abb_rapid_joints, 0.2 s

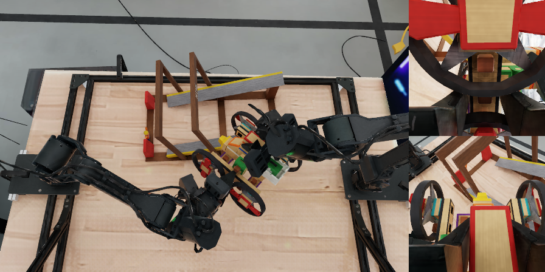R joints 8 79 72 -43 26 43, 27 -88 261, 35 63 -69, 74 -64 -20, 31. L joints -24 117 80 3 -69 -122, -48 -44 205, 74 -65 -20, 14 -14 98, 31. Camera -289 24 1029, 40 0 -92, 2 -100 1
T_ROB_R: MoveAbsJ [7.7,79.2,72.4,-42.7,25.5,42.6], vmax, fine, tool0;
T_ROB_R: g_MoveTo 31.0;
T_ROB_L: MoveAbsJ [-23.9,117.0,80.0,2.7,-69.1,-122.3], vmax, fine, tool0;
T_ROB_L: g_MoveTo 31.1;

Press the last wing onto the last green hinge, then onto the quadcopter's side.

T_ROB_R: MoveAbsJ [7.6,79.1,72.5,-42.9,25.2,42.2], vmax, fine, tool0;
T_ROB_R: g_MoveTo 12.0;
T_ROB_L: MoveAbsJ [-22.8,117.4,79.5,5.3,-68.3,-120.5], vmax, fine, tool0;
T_ROB_L: g_MoveTo 12.3;
